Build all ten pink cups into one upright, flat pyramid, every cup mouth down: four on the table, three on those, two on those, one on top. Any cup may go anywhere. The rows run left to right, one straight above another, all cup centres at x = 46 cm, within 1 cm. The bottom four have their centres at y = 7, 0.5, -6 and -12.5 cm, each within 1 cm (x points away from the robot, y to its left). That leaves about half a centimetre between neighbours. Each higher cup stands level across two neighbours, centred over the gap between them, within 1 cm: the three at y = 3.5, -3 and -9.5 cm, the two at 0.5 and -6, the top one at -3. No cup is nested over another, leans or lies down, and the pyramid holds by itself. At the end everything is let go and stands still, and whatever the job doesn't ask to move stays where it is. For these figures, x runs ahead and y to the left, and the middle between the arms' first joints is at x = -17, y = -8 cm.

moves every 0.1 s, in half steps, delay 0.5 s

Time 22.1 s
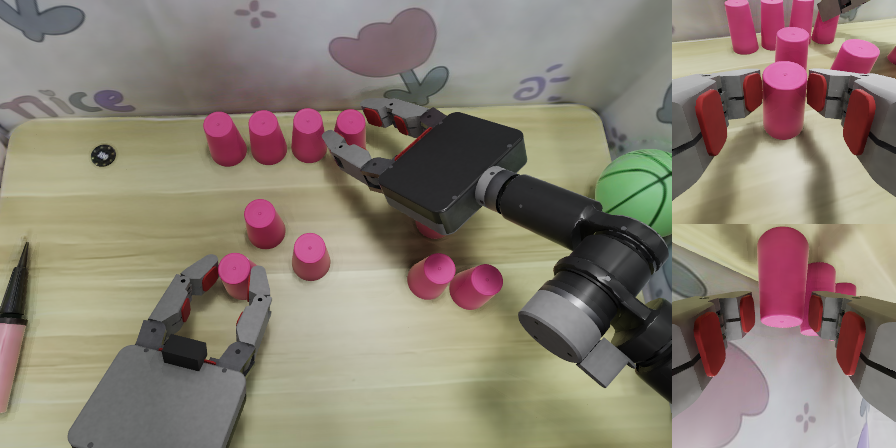C572 R509661338445559559427500432061e594594224 L470662281520550584597501476043e409602150

R504468460496528500500 L498488502
R510470454496530500500 L494476504
R537480432498532502500 L483452517500498500500
R562486413500534502500e497522398 L473436529500496500500
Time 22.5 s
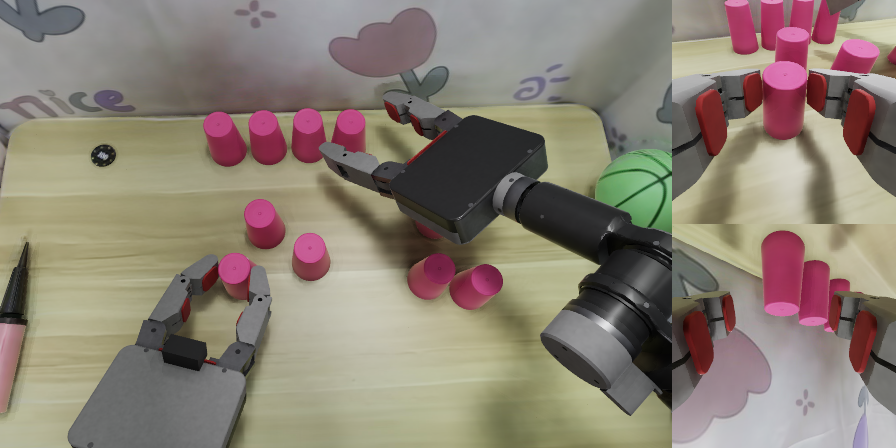C572 R513655333449560561424500435105e595598217 L470662281520550584597501476043e409602150

R582502408500532502500e523520395 L470420549
R588504412504530500500 L467414565500496498500
R580508426504528502500 L490420588502502498500e530520579
R569510437502524502500 L519428605502508498500e531520612
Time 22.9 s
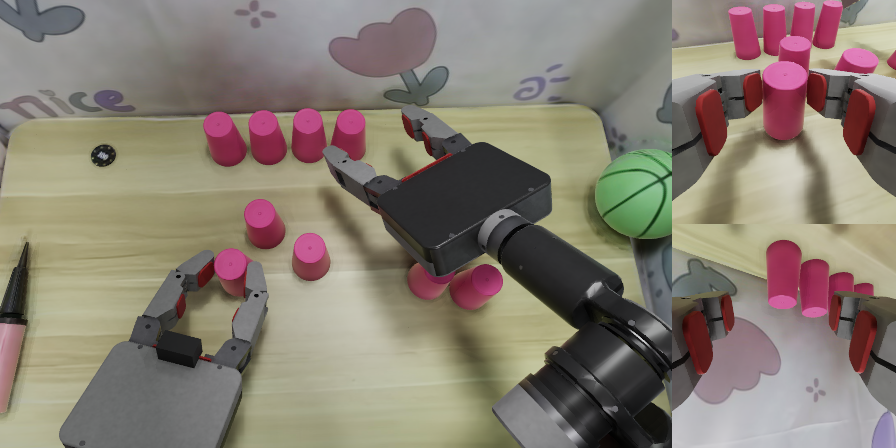C572 R516648325464562570412501453106e582601202 L468658283520550584597502476043e410602150

R554508454502516500500 L545450618502512498500
R535508470502510500500e519498469 L566468623502518498500
R519504485e514502491 L569484615500518500500
R506500494 L567488609502518500500
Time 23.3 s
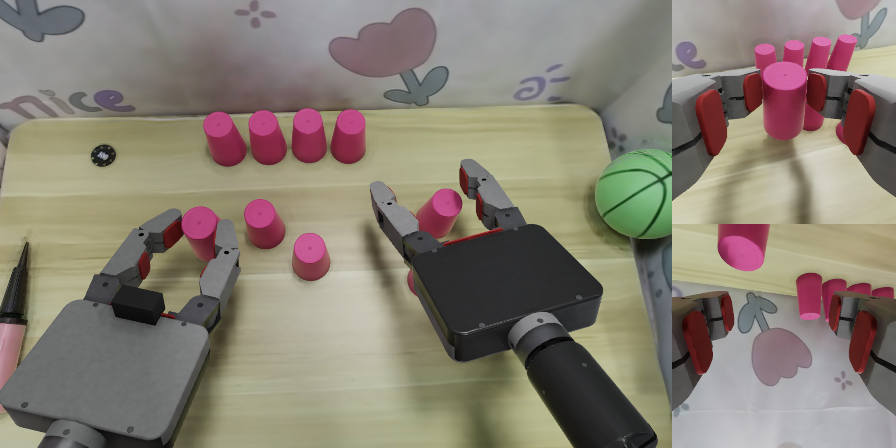C572 R532647309479561577403500474106e583604181 L461644292517551584598502479043e413603154

L554498589502516500500
L539506568500512500500
L524506543502508500500
L509510522e489492526
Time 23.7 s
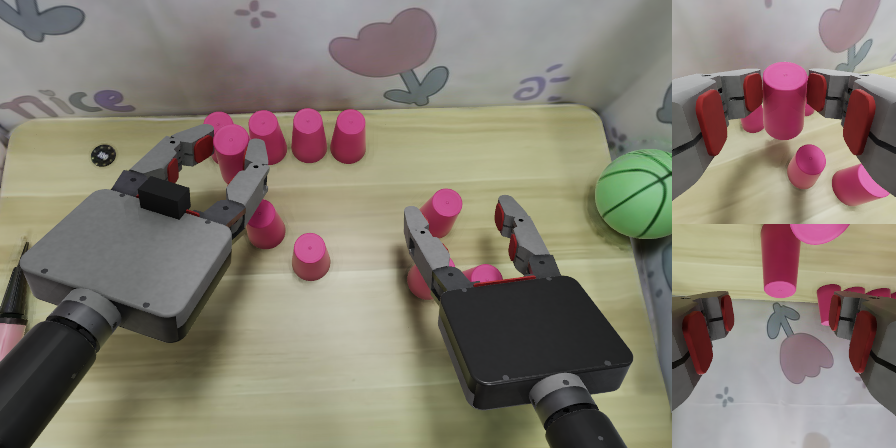C572 R543648299489559580401499487106e586603168 L471635315526550582595501469042e417606181

L504508508
L500504502
hold
hold
